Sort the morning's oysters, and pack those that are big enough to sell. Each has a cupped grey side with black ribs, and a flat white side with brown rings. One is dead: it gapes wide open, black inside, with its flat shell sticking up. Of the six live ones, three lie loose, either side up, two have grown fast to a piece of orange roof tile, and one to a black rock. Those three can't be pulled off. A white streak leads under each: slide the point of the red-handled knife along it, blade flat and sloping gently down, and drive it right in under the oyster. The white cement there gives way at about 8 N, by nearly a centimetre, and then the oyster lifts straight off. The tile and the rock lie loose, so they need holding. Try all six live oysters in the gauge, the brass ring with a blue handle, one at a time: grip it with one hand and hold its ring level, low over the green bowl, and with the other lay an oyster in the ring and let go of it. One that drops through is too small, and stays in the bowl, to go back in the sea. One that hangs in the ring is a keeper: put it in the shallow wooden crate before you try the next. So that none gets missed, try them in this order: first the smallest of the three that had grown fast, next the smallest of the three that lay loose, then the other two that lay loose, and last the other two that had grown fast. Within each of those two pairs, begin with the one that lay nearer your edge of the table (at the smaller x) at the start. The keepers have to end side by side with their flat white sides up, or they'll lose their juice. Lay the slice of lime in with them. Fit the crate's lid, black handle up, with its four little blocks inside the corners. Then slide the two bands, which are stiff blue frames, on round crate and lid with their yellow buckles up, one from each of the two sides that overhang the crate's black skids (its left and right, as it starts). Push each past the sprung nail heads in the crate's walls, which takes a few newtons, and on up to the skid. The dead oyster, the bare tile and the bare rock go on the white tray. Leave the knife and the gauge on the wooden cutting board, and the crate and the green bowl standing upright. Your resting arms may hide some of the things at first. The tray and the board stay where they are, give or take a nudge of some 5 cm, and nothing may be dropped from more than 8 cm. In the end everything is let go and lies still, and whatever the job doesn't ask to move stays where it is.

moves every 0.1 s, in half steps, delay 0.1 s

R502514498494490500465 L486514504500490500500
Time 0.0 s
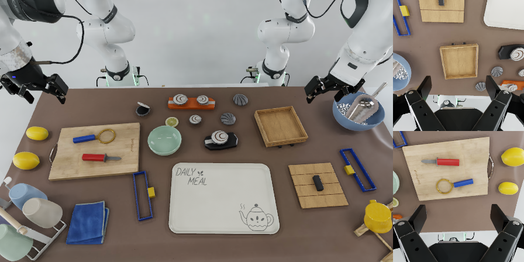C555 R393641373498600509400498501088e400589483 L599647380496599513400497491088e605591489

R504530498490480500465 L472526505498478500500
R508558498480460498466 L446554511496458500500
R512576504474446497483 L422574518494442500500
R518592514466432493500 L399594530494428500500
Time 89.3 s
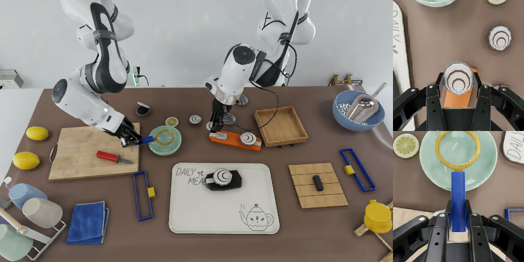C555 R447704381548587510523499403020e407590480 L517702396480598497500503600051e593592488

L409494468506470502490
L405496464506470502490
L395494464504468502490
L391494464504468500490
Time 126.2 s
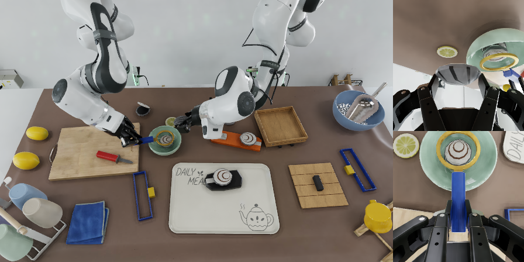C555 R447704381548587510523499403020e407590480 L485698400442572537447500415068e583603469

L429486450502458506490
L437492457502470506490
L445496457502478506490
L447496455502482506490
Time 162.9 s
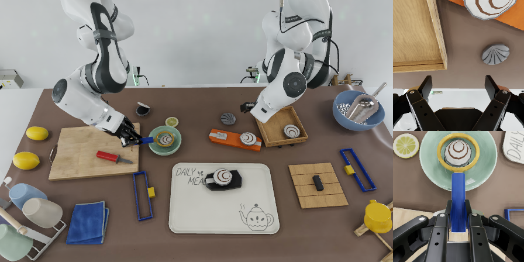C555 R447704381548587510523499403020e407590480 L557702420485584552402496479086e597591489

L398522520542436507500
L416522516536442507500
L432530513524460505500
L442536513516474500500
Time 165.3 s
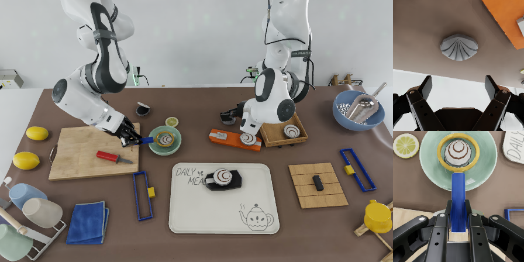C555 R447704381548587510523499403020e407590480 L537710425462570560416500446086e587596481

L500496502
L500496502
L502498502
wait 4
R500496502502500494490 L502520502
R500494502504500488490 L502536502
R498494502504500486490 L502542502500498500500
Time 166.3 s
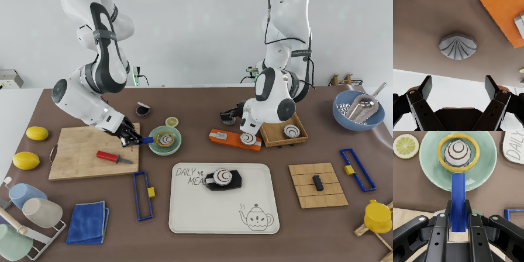C555 R448704381549586510523498403020e407590480 L537709425462571560415499447086e587596481

R496494502504500488490 L502552500
R494494500504500492490 L500556498
R496494500504500494490 L500554498
R498494498504500494490 L500548496
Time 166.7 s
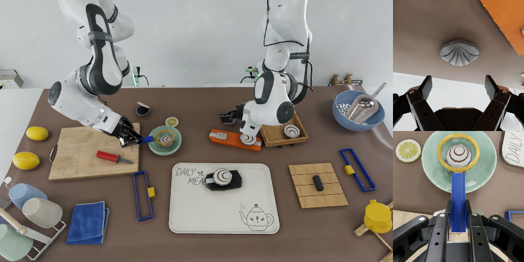C555 R448704382554584511522499403020e407590479 L537714425461570560416500446086e585597480

R498494498502500494490 L500544496
R498496498 L500538496
L500538496
L502538496
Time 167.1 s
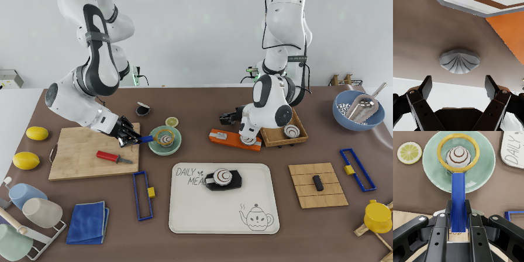C555 R447703382556582512522499403020e407590479 L537717426461570560416500446086e584598479

L502536496
L502532496
L502528496
L500524496
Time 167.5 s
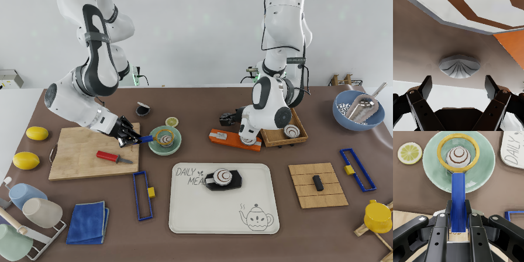C555 R447703382556582512522499403020e406590479 L537719426461570560416500446086e583598478

L500522496
L500518498
L500514498
L500506498
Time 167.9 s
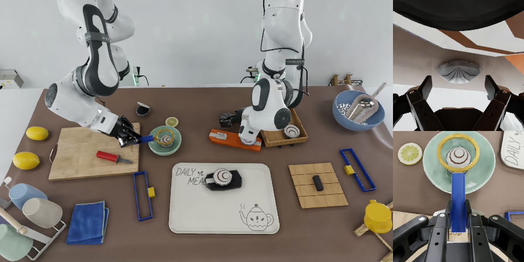C555 R447703382556582512522499403020e407590479 L537721425461570559416499446086e582599477

hold
hold
L500496498
L500496498
L500496498
L500496500
L500496500
L498496500
L498496500
L498496500
L498496500
L500496500
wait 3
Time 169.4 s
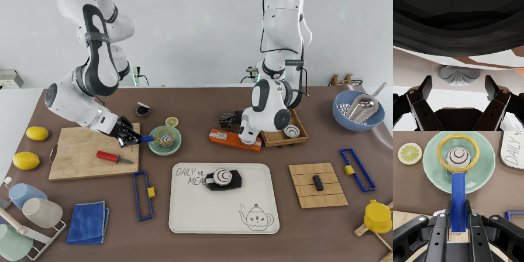C555 R447703382556582512522499403020e406590479 L537722425461571559416499446086e582599477

hold
hold
hold
L500500502502500498460
L500500502502500498460
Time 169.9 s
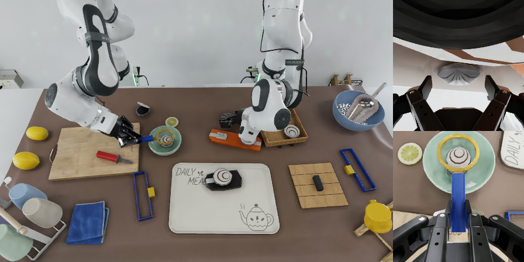C555 R447703382556582512522499403020e406590479 L537721425461571559416499446086e582599477

L500500502502500498460
L500500502502500498460
L500500502502500498460
L500500502502500498460
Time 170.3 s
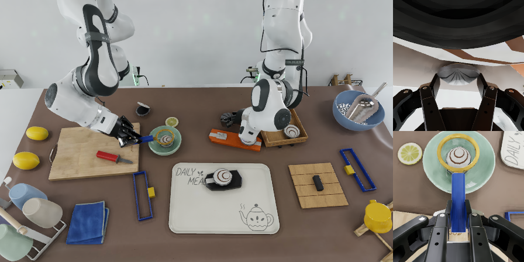C555 R447703382556582512522499403020e406590479 L537721425461571559416499446064e582599477

L500500502502500498460
hold
hold
hold
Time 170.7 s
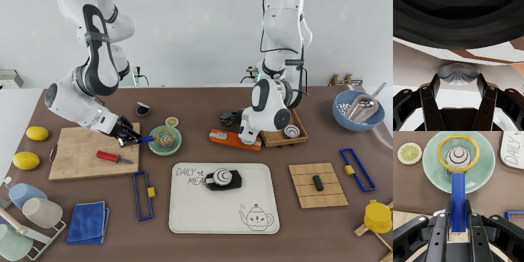C555 R447703382556582512522499403020e406590479 L537721425461570559416499446064e582599477

hold
L502482498
L502464496
L482444486498496500490
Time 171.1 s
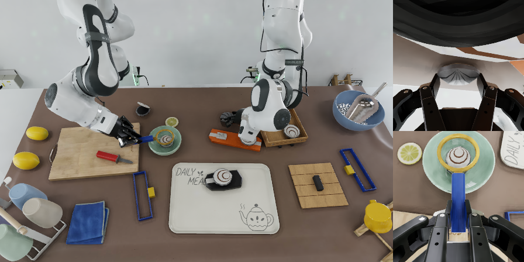C555 R447703382556582512522499403020e406590479 L536720425461570560416500445064e582599477

L464430477498490500490
L447432469498482500490
L431440464498476500490
L419450462498472502490
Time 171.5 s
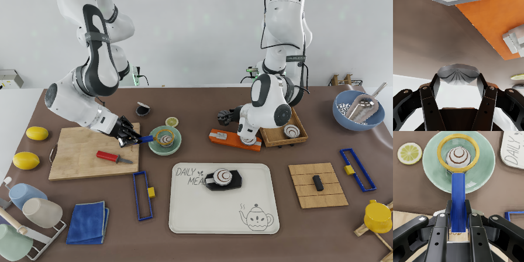C555 R447703382556582512522499403020e406590479 L531713421458570557420501441064e583598479

L411462460498470502490
L407472456496472502490
L407476452496472502490
L429484460496478502490
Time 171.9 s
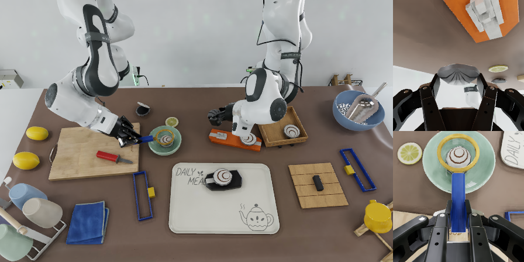C555 R447703382556582512522499403020e406590479 L519706416451570552428501430064e583598480

L431488456496480500490
L425490450498478500490
L413488444498476500490
L429496452496480500490
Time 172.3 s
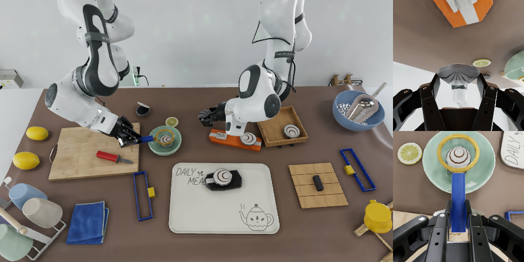C555 R447703382556582512522499403020e406590479 L508701411445570546437501423064e581598480

L425496452496480500490
L421494448496478500490
L413488444496476502490
L429492452496480502490
